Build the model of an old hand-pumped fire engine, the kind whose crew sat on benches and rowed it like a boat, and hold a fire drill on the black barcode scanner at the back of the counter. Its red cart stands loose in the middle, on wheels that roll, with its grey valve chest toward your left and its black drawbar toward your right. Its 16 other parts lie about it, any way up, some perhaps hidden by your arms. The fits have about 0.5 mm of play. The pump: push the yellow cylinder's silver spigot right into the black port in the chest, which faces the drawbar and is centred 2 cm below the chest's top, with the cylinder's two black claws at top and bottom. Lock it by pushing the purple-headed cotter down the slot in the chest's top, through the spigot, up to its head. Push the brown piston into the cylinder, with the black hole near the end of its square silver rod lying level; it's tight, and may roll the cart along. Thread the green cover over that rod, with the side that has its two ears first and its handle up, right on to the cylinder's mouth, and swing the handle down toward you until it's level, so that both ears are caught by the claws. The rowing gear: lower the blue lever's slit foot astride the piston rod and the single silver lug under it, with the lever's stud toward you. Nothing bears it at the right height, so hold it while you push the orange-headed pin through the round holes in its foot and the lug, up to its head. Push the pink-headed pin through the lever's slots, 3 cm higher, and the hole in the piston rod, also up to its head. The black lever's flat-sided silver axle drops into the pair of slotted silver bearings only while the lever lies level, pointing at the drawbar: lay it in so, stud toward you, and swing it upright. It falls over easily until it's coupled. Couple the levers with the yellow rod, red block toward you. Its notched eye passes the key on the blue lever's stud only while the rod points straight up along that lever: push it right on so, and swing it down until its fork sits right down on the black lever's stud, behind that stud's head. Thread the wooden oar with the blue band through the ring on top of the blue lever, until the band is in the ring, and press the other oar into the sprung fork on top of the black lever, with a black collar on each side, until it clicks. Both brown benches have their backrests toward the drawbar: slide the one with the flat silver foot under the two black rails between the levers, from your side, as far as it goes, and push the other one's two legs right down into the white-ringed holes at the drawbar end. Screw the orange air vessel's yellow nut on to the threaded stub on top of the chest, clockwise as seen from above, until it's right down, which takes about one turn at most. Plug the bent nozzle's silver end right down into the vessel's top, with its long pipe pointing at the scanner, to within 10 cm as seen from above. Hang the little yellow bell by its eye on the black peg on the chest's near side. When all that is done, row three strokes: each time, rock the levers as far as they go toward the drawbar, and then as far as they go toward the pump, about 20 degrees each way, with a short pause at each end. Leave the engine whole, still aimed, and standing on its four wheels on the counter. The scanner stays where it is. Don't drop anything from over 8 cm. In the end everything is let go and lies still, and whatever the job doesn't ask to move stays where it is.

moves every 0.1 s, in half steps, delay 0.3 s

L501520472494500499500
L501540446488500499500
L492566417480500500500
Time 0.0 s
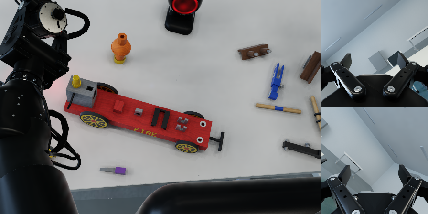C563 R642625427502462593564429470087e635632309 L468624422500466594422442478088e467634300

L489578401472500499500
L492582393466500499500
L492582393464500499500
L494578397464500499493
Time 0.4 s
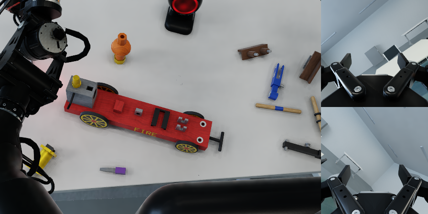C563 R642625427502462593564429470087e635632309 L469632410500476597421440485088e456640288

L494578397462498498493
L496574399460498498488e465490422
L497572401458500500492
L499574401458500498488
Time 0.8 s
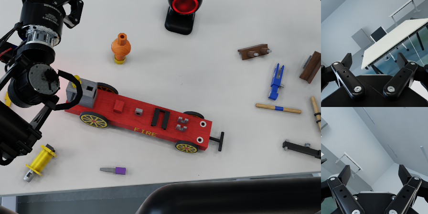C563 R642625427502462593564429470087e635632309 L468648389499501600420440500084e443642269

L497572401458500498492
L497572401458500498488
L497570403458500500491
L497570401458498500487
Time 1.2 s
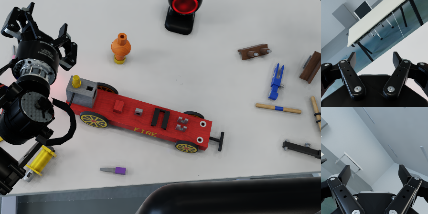C563 R642625427502462593564429470087e635632309 L468662370499531595419444517070e437638257

L499568401460498498491e478450480
L500570400460498498492e477444486
L491566401462500502500
L493566401464500501500
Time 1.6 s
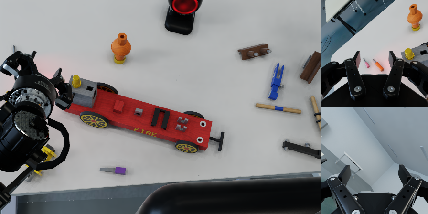C563 R642625427502462593564429470087e635632309 L468677350499558581417454532055e433632249

L496574395464498501500e489462491
L496572397468498501500
L497564405474498502500
L497564423480498500500
